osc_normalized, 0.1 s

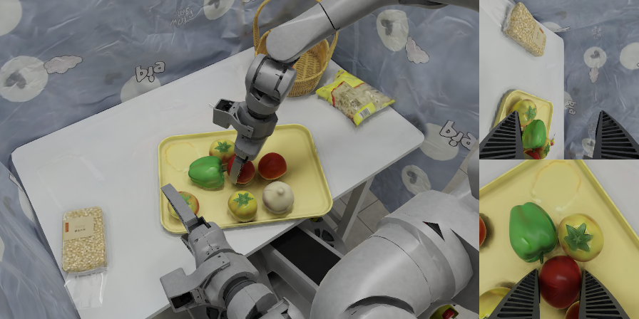R 473 22 38, 15 9 -98, 50 -87 0, 68. L 361 248 185, 93 -3 -38, 38 0 93, 119. Camera -46 379 906, 50 -34 -80, -56 -83 0

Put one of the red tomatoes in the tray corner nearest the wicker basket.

[0.001, 0.000, 0.004, 0.000, 0.000, 0.000, 0.00, 0.000, 0.000, 0.000, 0.000, 0.000, 0.000, -0.98]
